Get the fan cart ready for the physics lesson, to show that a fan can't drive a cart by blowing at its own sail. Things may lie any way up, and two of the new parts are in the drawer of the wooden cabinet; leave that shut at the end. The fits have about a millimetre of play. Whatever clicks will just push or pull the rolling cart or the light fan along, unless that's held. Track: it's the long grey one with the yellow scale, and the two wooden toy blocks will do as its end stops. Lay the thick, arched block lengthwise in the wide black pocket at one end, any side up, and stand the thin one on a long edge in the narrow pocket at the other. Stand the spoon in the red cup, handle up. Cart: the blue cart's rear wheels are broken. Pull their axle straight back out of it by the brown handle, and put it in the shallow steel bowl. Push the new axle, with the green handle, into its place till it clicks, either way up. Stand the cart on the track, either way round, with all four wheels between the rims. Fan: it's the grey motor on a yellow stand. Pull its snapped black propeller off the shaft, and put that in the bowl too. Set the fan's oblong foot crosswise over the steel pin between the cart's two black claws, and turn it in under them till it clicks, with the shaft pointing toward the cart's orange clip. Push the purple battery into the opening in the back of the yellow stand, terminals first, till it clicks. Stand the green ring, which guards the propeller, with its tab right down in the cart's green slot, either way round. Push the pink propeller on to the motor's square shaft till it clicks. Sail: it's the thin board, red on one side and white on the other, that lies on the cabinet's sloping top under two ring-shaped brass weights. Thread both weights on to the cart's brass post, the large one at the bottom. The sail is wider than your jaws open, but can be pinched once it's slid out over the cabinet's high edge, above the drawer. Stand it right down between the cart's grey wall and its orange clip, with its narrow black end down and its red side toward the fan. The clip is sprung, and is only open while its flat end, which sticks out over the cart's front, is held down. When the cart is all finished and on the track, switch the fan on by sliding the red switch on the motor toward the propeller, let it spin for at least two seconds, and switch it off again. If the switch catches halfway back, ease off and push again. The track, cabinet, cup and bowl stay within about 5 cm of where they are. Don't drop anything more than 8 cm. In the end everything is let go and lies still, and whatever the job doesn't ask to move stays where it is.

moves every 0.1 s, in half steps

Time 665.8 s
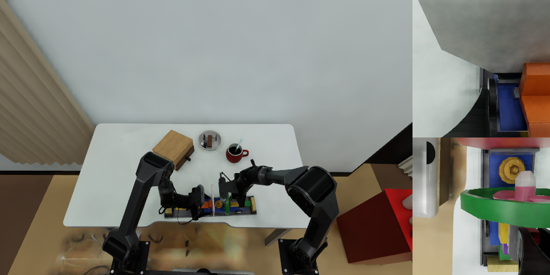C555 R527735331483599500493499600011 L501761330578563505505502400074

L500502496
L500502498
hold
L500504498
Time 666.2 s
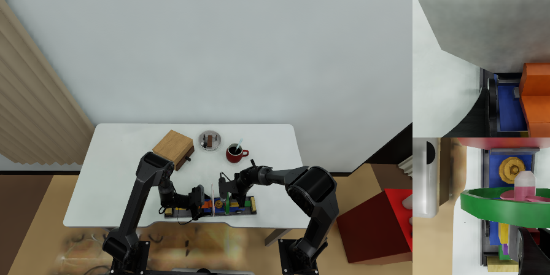C555 R527735331483599500493499600011 L501761330578563505505502400074

L500504498
L500502498
L500504496
L500504496
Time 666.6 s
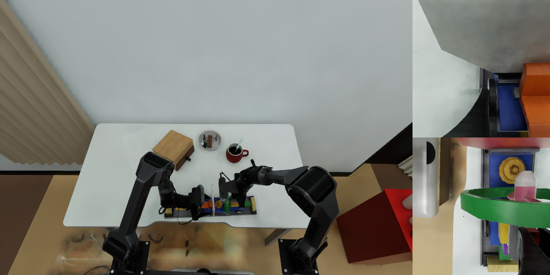C555 R527735331483599500493499600011 L501761330578563505505502400074

L500502498
L500502498
L500504498
L500504498
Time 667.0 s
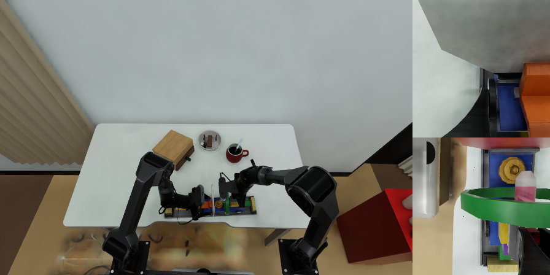C555 R527735331483599500493499600011 L501761330578563505505502400074

L500502498
L500504496
L500504496
L500504496
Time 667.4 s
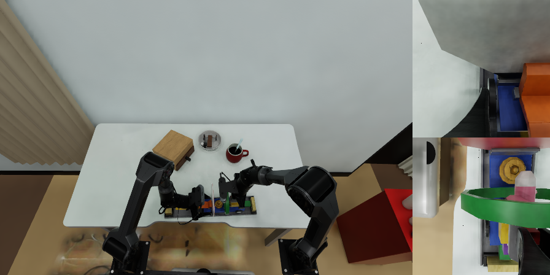C555 R527735331483599500493499600011 L501761330578563505505502400074

L500502498
hold
L500504498
L500504498
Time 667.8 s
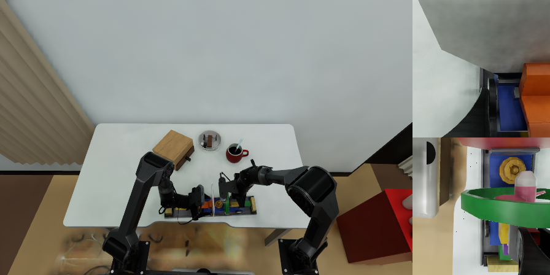C555 R527735331483599500493499600011 L501761330578563505505502400074

L500502498
L500504496
L500504496
L500504498
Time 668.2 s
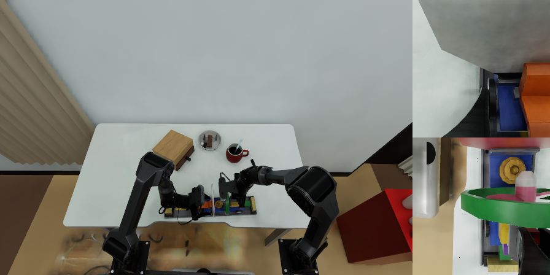C555 R527735331483599500493499600011 L501761330578563505505502400074

hold
L500504496
L500504496
L500504496
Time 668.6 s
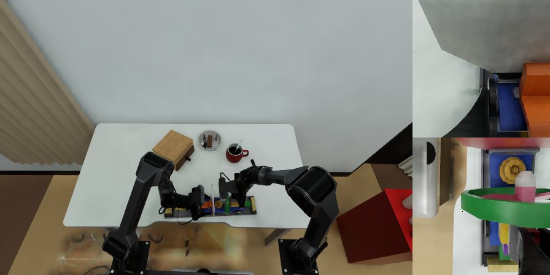C555 R527735331483599500493499600011 L501761330578563505505502400074

hold
L500502498
hold
L500504498
L500504498
L500504496
L500504496
L500504496
L500504496
L500504496
L500502498
hold
L500504498
L500504496
L500504496
L500504498
hold
L500502498
L500504496
L500504496
L500504496
L500504496
L500502498
hold
L500504498
L500504498
L500504496
L500504496
L500504496
L500504496
L500502496
L500504498
hold
L500504498
L500504496
L500504496
L500504496
L500502496
L500504496
L500504496
hold
L500502498
hold
L500504498
L500504496
L500504496
L500504496
L500502496
L500502496
L500504496
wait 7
R502500502
R504500502
R504500502
R506500502
R508498504
R508498504
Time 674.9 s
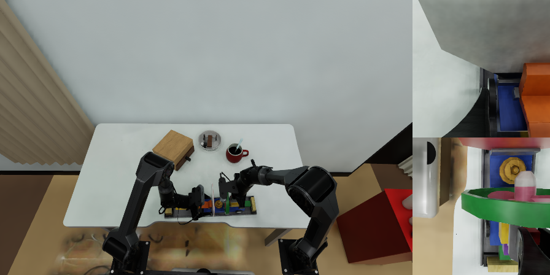C555 R527735331483598499492499600011 L501761330578563505505502400074

R510498503
R510498503
R510498503
R510498503
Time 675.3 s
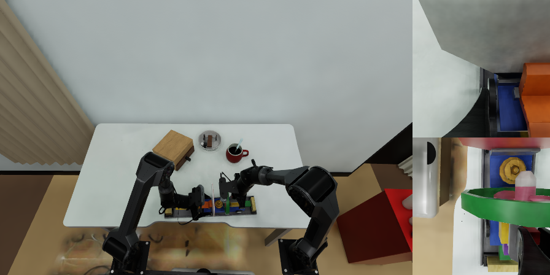C555 R527735331482598499492499600011 L501760330578563505505502400074

R512498505
R512498505 L498502498
R512498505
R514498505
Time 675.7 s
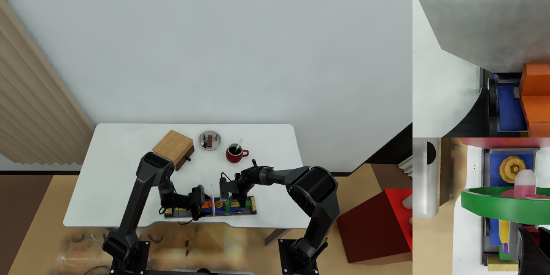C555 R527735331482598499492499600011 L501760330578563505505502400074

R514496505 L498502498
R514496505 L498502498
R512496507 L498502498
R512496507 L498502498
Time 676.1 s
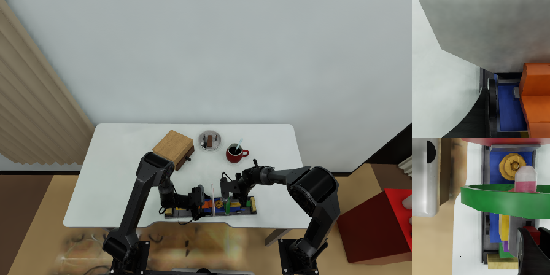C555 R528735331482598499493499600011 L501760330578563505505502400074

R512496507
R514496507
R514496507
R514496507
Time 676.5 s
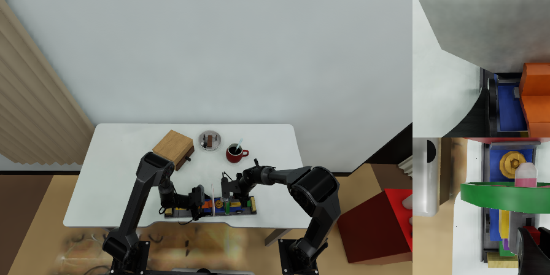C555 R529735331482598499493499600011 L501760330578563505505502400074

R512496507
R512496507
R514496507
R514496507
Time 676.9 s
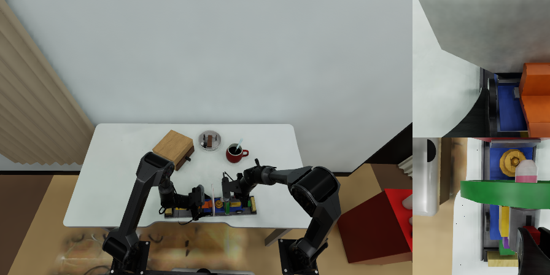C555 R529735331482598499493499600011 L501760330578563505505502400074

R514494507
R514494507
R510496507
R504496506
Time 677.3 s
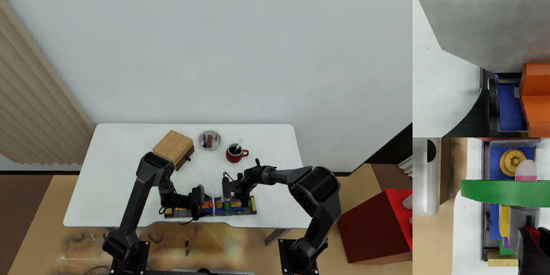C555 R530735331482598499493500600011 L501761330578563505505502400074

R504496506
R504494508
R504494508
R504496508
R504496508
R506494508
R506494508
R504496508
R501492514504500502520 L502496502500500500516
R497488520508502504520 L502492506502498498516
R497488520508502504512 L502492506502498498513
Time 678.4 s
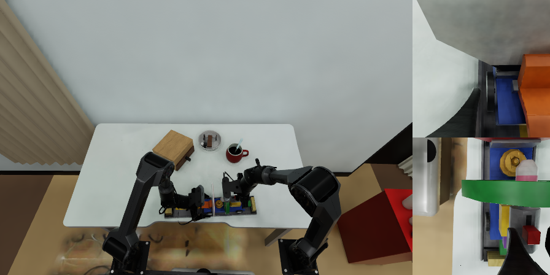C555 R530735331482598499493500600028 L500762329576565505505501400088

R499490518506502502500 L508484508504498492500
R501490516 L510484507504498492500
R501490516 L510484507504498492500
R501490516 L510484507502498492500
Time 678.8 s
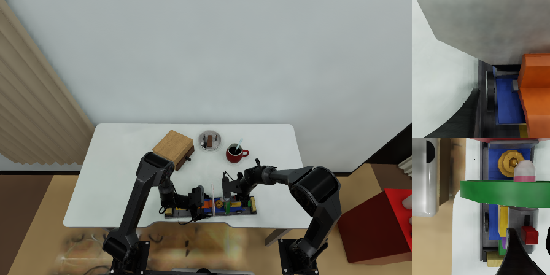C555 R530735332482598500493499600030 L500762329576565505505501400089

R501490516 L510484507502498492500
R501490516 L508484508504498492500
R501490516 L510484507504498492500
R501490516 L510484507504498492500
R501492514 L508484508502498492500
R501494510 L510484507502498492500
R498496506 L510484507504498492500
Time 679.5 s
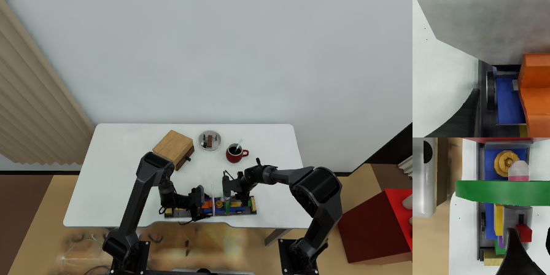C555 R530734333481598501493498600030 L500762329576565505505501400089

R498498506 L508484508504498492500
R498498504 L510484507504498492500
R500498504 L510484507504498492500
R500498504 L510484507504498492500
R500498504 L510484507504498492500
R500498504 L510484507504498492500
R500498504 L510484507504498492500
L510484507502498492500
L510484507504498492500
L508486506502498494500
L508486506504498494500
L508486506502498494500
L508486506502500494500
R500490500 L500480506502498494500
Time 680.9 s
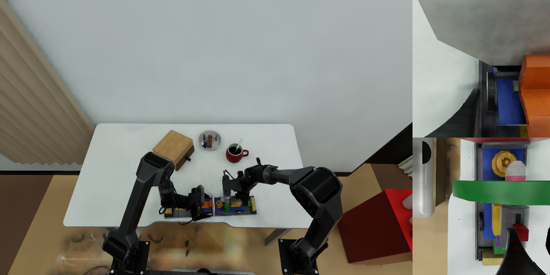C555 R530734333481598502493497600030 L500762329576565505505501400089

R502480502 L492474506504498494500
R512458499 L476460503504498494500
R520444497 L462448502504500494500
R542434495 L452430501504500494500
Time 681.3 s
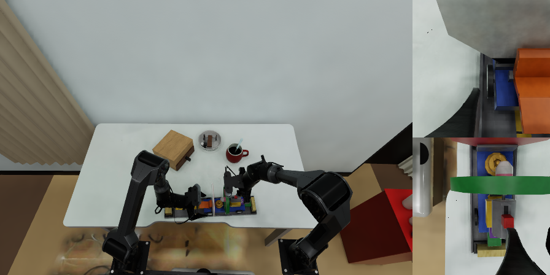C555 R531726335480598504494495600030 L496757330576564506506501400089

R558430495 L446416499504500494500
R574432494 L444408497
R582436493 L446406495
R566452492496496496500 L460424494
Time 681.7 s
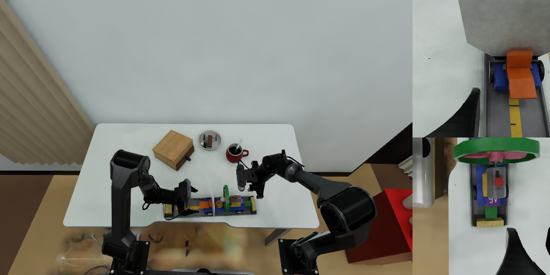C555 R543714336480598504495495600030 L487743330577563507506503400089

R548468491496496496500 L472444494
R524484493 L484468495
R512494493 L494482494
R504500494 L498490498
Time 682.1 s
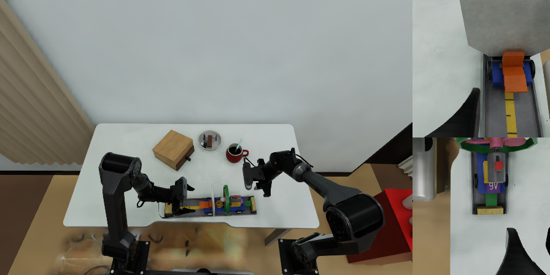C555 R547711336481598504494495600030 L484739329577563506506503400089

R502502494 L500490498
R500502494 L500490500
R500502494 L500490500
R500502494 L500490500
R500502494 L500490500
R500502494 L500490500
R500502494 L500492500
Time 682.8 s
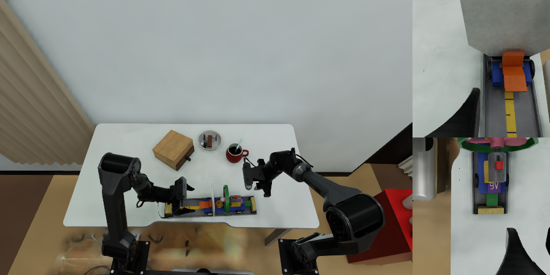C555 R547711335481598503494496600030 L484738329577563506506503400089

R500502496 L502494498
L502494500
L502494500
L502494500
L504496500
L504496500
L504496500
L504496500
L504496500
